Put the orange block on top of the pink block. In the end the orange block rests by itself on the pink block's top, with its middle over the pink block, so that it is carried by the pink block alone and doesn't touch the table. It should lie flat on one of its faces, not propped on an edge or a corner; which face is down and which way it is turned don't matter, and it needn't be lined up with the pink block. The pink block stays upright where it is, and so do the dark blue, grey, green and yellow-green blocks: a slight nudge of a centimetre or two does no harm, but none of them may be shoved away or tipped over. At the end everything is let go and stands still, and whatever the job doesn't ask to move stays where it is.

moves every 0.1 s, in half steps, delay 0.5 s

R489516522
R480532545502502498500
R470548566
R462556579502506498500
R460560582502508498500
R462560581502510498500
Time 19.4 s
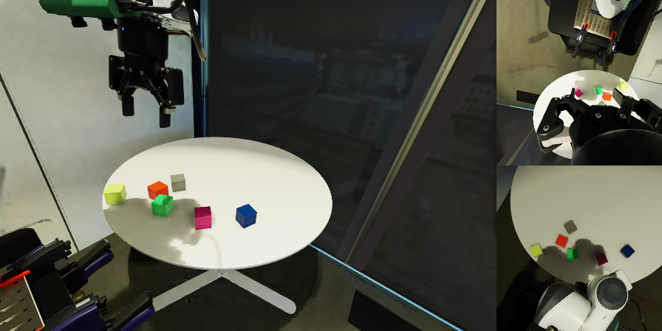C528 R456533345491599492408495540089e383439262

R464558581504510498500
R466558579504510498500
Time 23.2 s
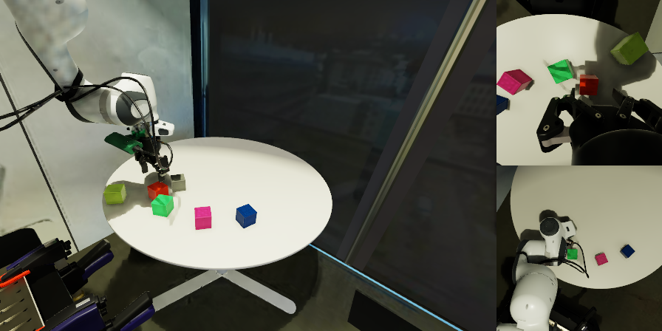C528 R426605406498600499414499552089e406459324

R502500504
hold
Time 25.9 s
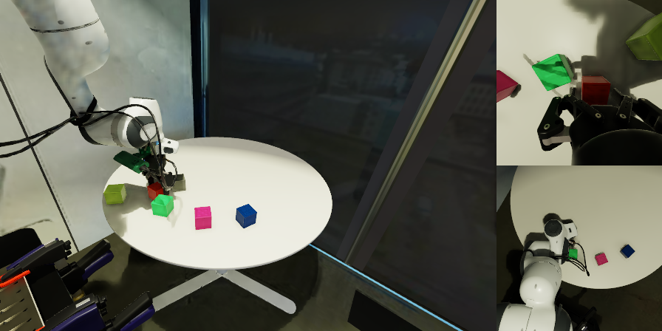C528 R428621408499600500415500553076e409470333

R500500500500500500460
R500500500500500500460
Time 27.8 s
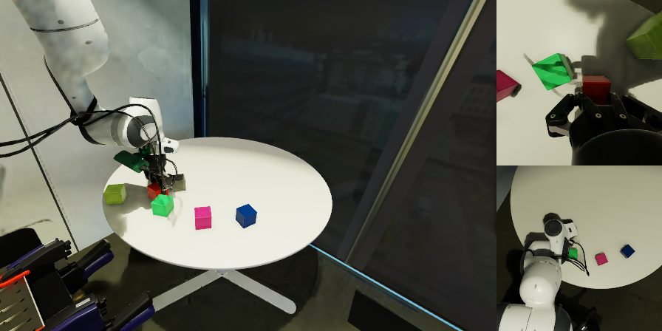C528 R428620409500600500416500554047e409469333

R549414429497498506490
R551444425497496506490
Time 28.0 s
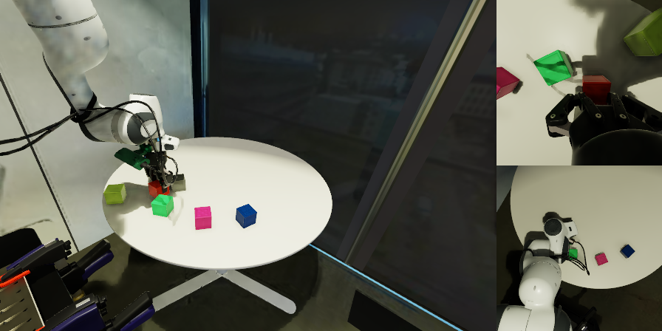C528 R429615410501600501416500554046e408466331

R555466424497496508490
R557476426497496508490
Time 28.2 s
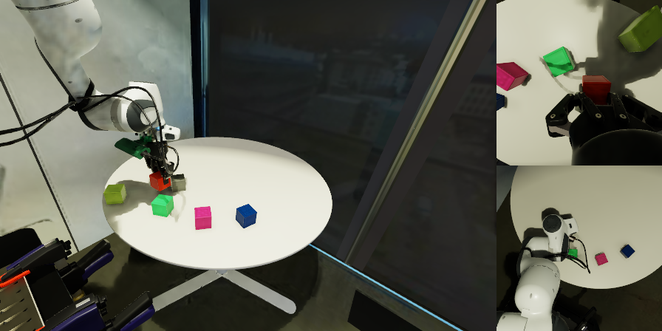C528 R431605412502600501416501554046e407462326

R554480433497496508490
R558482432497494506490
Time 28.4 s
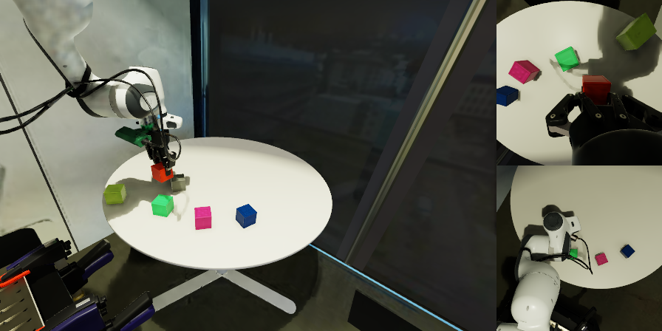C528 R436597409503600501417502555046e407458322

R560484434499494506490
R554484437499496506490
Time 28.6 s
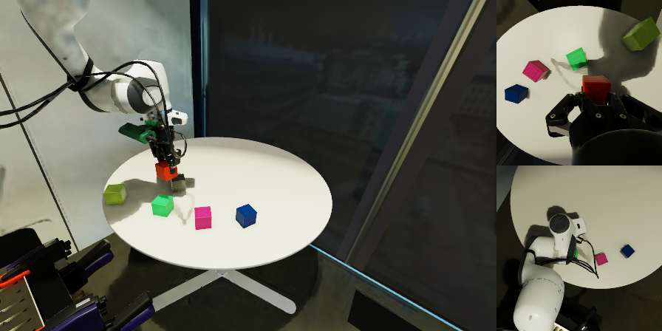C528 R442595405503600501417502555046e408456319

R556488436499496506490
R558492436501496506490
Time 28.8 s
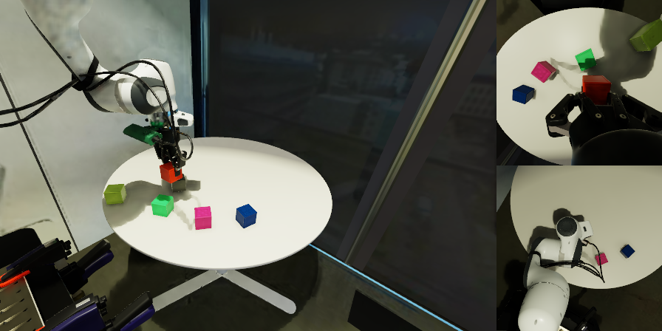C528 R448594401502600500417502555046e410455317

R555494441501496506490
R551500445501496506490
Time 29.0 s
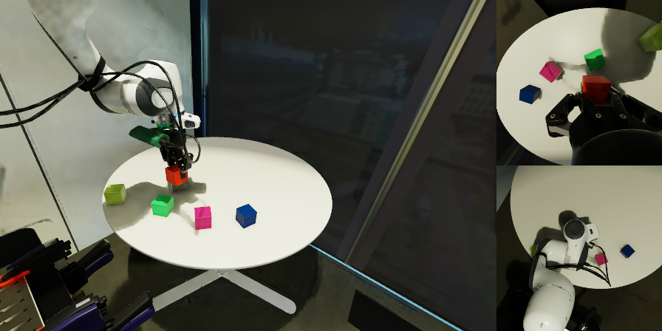C528 R454594397502600500416502555046e412455316

R546504452503494506490
R537508461503494506490
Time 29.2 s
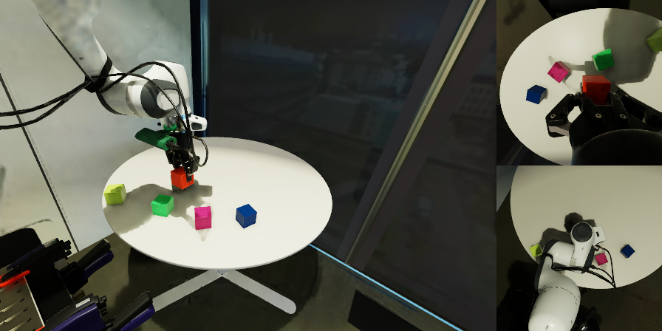C528 R459594394502600499417503555046e414454314

R530510468503496506490
R523510475505496505490
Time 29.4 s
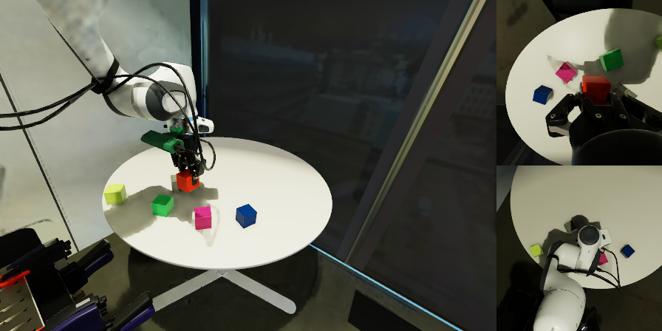C528 R465595390502600498417503555046e415454313

R516514482505496505490
R510514487505496505490
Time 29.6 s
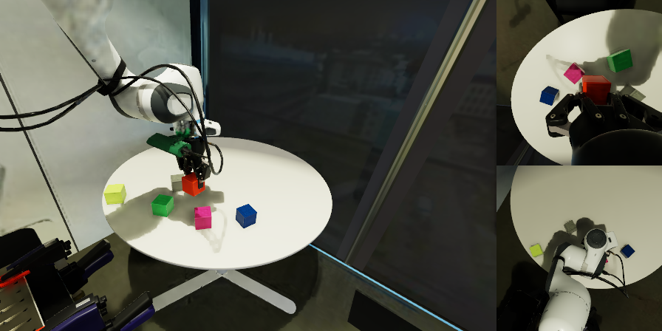C528 R470595386502600498417503555046e417454312

R507514489505496505490
R505514491503496506490
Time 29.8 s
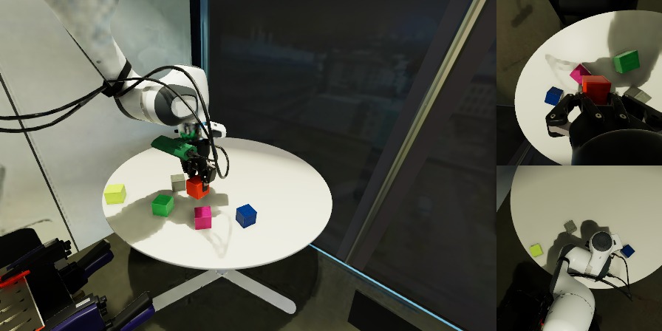C528 R473595383502600498417503555046e418455312

R507514493503496506490
R509512493504496503490
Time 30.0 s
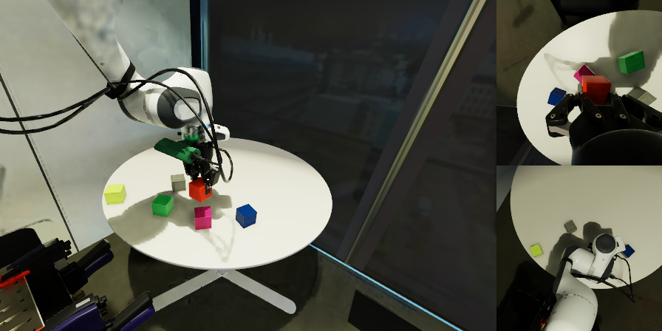C528 R475596382502600498417503555046e419455312

R508510497504496503490
R506506497504496503490
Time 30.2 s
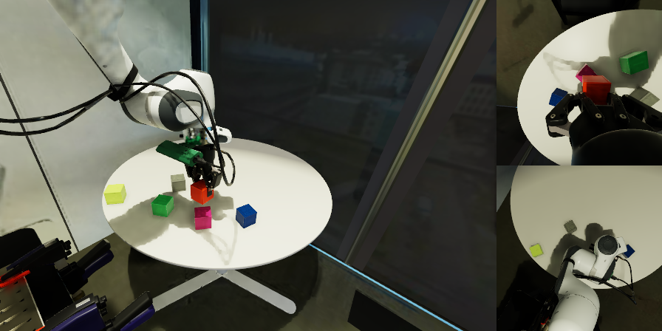C528 R476597381502600498417503555046e420456312

R502502500505496505490
R500500500505496505490
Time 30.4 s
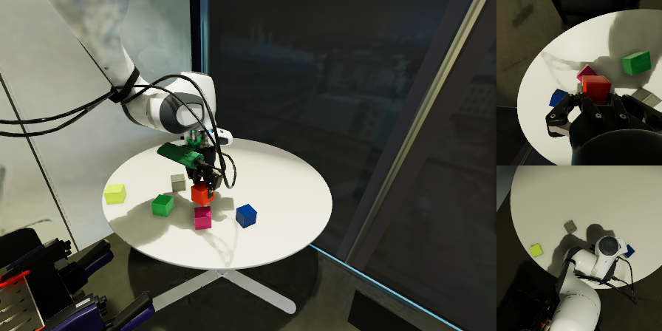C528 R477599380501600497417502555046e421456312

R500498502504496503490
R498498502504496503490
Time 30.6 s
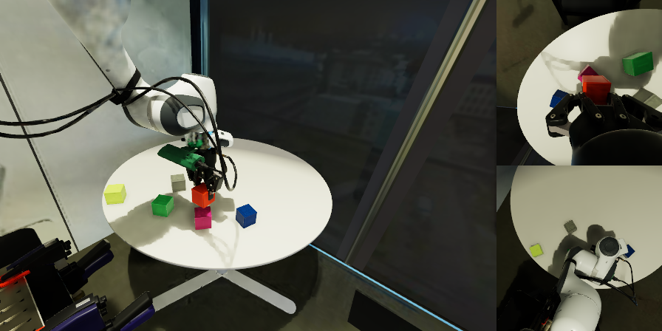C528 R478600380502600498417503555046e421456312

R498498502502496504490
hold
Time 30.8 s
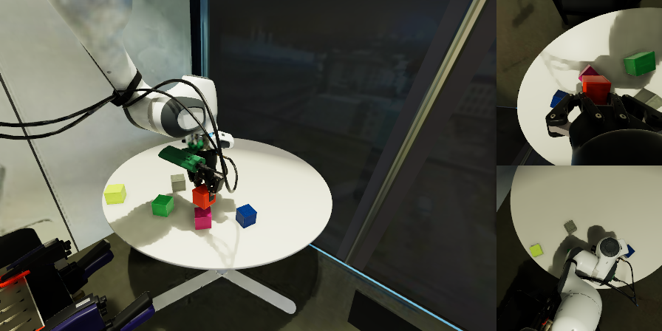C528 R478600379502600498417503555046e421457312

R496500501
R496500502
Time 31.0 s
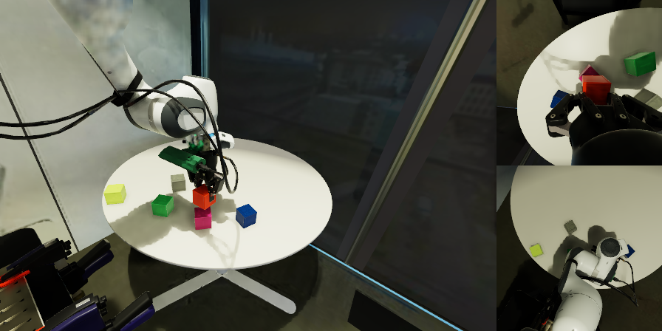C528 R478600379501600498416502555046e422457312

R496500502
R496500501
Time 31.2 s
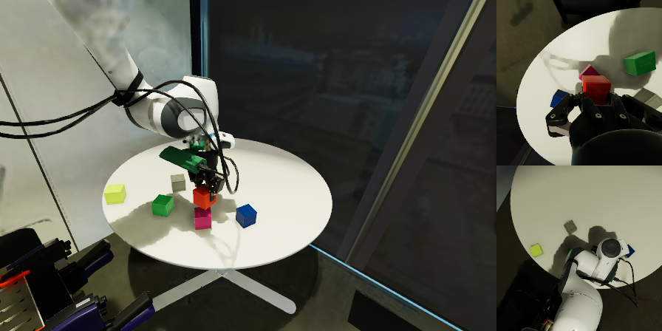C528 R478600379501600499416501554046e422457312

hold
hold
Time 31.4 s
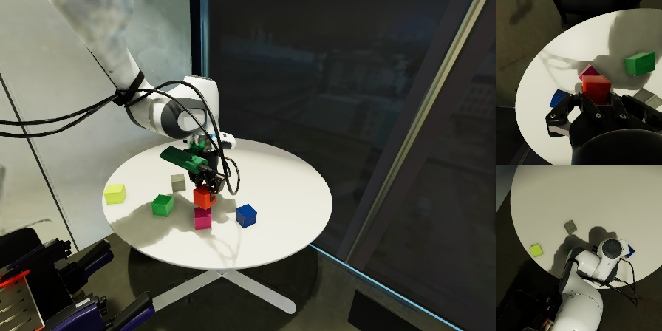C528 R478600379500600499416500554046e422457312

hold
hold
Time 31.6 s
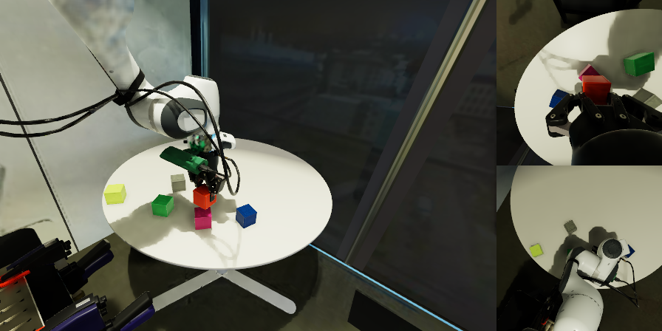C528 R478600380500600500415500553046e422457312

R497510492
R492520487500500502490
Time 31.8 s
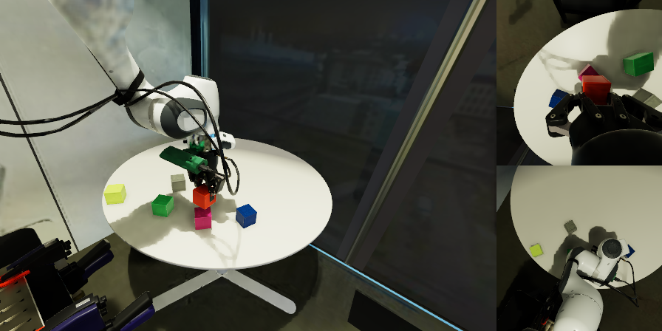C528 R478600380500600500415500553046e422457312

R492530487
R493534489
R495528495
R498524498
R498520500
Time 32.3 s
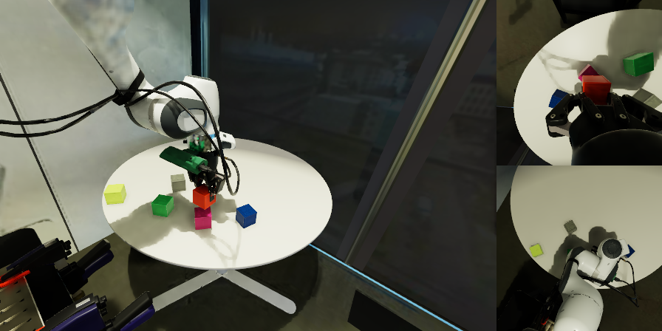C528 R478601379499600499415500553046e422457312

R498520500
R500516500
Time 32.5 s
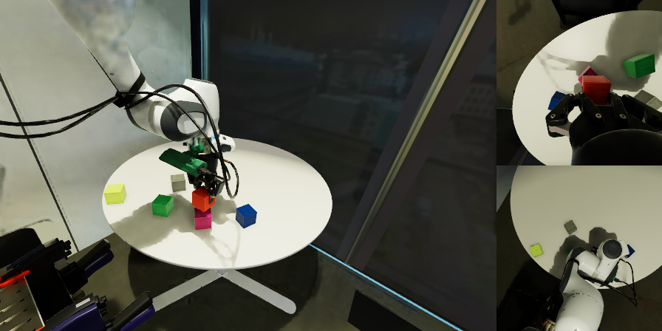C528 R477603378498600499416499554046e423458313

R500516500
R500516502
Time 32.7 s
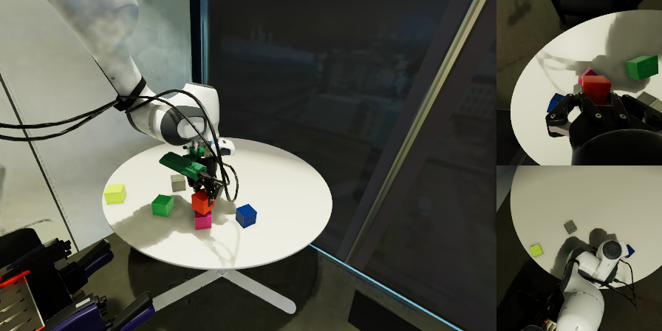C528 R477605378498600499416499554046e424459313

R500512502
R500512502
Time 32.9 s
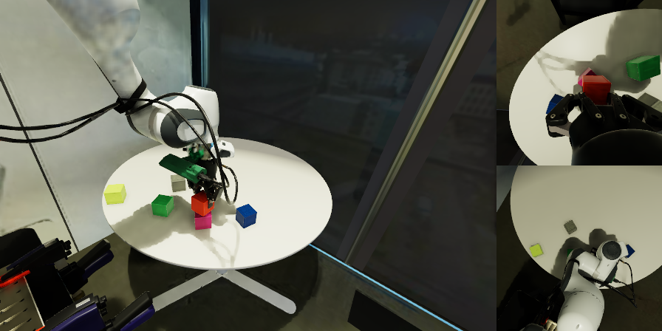C528 R477606378498600499416499554046e424459314

R500512502
R500512502
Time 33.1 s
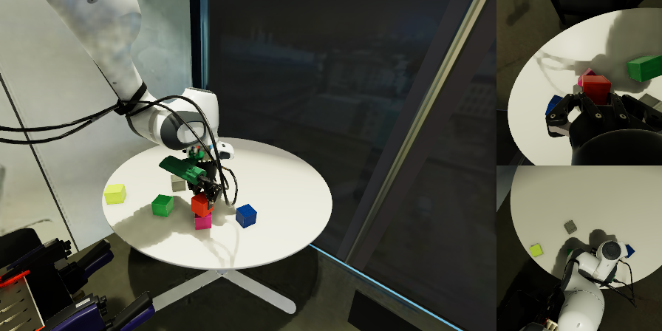C528 R477607378498600499416499554046e424460314

R500512500
R500512500
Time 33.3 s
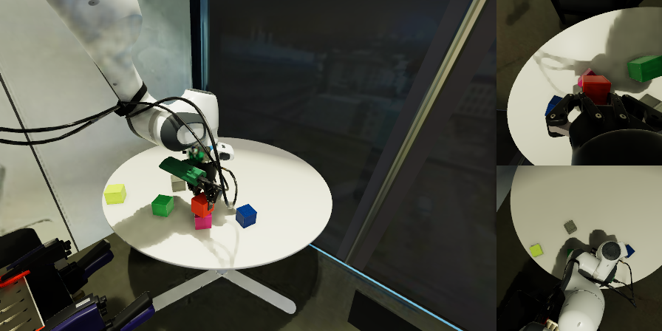C528 R477607378498600499416499554046e425460315

R500512500
R498512500
R498510500502500500529
R498510500502500500529
R498510500502500500529
R498510498500500500521
R500502498500500500512
